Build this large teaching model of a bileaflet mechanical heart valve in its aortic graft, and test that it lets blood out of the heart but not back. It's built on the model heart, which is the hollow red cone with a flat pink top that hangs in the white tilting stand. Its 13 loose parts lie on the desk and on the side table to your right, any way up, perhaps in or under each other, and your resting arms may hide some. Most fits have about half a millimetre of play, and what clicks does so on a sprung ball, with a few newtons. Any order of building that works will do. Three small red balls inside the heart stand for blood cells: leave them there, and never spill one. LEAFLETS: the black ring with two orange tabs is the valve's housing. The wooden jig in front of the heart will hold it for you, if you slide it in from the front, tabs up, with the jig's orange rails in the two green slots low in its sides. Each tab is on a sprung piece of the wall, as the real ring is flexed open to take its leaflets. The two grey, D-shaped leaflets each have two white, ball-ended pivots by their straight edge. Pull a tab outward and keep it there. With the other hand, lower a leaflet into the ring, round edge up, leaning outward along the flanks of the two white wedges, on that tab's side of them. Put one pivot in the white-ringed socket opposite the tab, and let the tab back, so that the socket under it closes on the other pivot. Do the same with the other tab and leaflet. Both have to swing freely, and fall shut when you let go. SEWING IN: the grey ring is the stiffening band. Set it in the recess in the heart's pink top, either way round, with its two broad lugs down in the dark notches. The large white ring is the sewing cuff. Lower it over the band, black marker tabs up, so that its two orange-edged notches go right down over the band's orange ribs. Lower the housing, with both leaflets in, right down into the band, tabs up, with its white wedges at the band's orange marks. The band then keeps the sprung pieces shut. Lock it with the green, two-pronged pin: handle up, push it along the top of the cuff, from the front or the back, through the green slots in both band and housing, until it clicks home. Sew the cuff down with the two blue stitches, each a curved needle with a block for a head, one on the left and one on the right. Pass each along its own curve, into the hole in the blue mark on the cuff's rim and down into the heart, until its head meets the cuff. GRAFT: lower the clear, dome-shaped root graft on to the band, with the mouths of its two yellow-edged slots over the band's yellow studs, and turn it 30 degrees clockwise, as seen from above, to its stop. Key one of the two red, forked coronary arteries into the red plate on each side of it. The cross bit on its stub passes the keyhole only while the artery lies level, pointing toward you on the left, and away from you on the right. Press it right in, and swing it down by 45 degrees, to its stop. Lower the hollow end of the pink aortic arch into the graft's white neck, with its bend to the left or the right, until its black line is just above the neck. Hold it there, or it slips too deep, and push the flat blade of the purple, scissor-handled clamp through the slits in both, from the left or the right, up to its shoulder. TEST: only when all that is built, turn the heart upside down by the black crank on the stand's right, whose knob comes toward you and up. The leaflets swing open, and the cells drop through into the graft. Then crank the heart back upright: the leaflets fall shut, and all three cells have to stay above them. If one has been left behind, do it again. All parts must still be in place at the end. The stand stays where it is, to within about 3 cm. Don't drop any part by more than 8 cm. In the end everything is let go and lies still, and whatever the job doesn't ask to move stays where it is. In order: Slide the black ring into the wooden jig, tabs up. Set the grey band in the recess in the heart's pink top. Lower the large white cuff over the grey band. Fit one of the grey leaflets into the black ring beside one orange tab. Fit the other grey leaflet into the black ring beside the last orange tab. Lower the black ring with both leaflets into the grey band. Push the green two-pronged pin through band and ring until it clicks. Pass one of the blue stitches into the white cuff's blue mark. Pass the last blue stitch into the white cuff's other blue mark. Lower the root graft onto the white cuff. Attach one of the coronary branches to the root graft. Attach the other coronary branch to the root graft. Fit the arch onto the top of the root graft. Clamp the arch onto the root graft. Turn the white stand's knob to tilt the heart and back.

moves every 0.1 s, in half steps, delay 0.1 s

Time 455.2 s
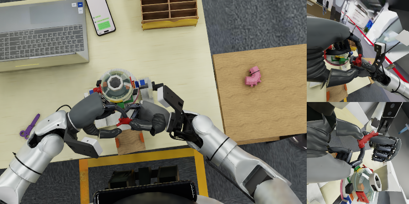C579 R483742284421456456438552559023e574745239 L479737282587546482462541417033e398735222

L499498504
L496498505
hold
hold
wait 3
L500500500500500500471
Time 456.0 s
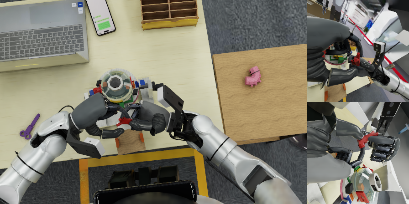C579 R483742284421456456438552559023e574745239 L480737282587545483462541417031e397735223

L500500500500500500471
L500500500500500500492
L500500500500500500492
L500500500500500500492
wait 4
R500500500500500500514
hold
hold
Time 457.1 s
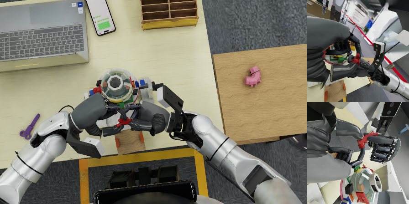C579 R483742284421456456438552559027e574745239 L480737282587545483462541417011e397735223

R500500500500500500493
R500500500500500500491
hold
hold
hold
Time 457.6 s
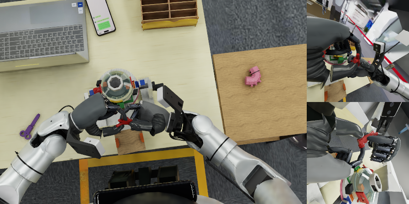C579 R483742284421456456438552559027e574745239 L480737282587545483462541417011e397735223

hold
R498502503500500500514
R493504505500500500514
R500508510500500500506
R506508512
R510510516
R515510520
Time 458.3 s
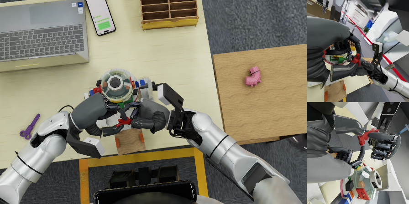C579 R484743287422456456438551559035e573744241 L480737282587545483462541417011e397735223

R520514523
R525516527
R520514523
R515512520
R507506511
